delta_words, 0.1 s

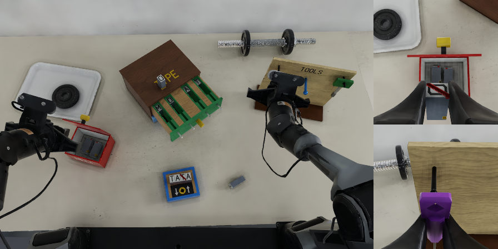R 262 701 416, 17 51 84, 98 1 -20, 16. L -308 639 246, 7 87 50, 96 8 -27, 22. Camera 865, 0 92 38, 100 -1 0

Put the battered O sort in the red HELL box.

R right 0 tipaway 0 close 16 L left 3 down 46 away 6 tipnear 5 tipright 4 close 10
